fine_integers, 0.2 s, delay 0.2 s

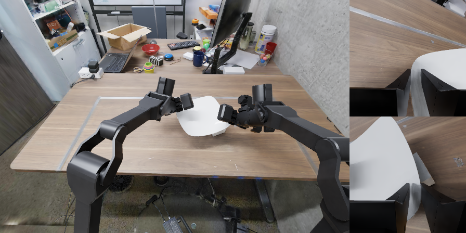R 481 -191 123, 61 32 -73, -1 -91 -41, 11. L 556 34 125, 71 -29 -64, 0 -91 41, 11. Camera 13 23 632, 69 2 -72, 2 -100 -1
48051,-19073,12346,-25950,1990,-8751,1105,55601,3376,12502,25343,2210,10496,1082

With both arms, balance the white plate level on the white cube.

48071,-21461,11892,-25976,2262,-8828,0,56099,815,12027,25299,1882,10399,51
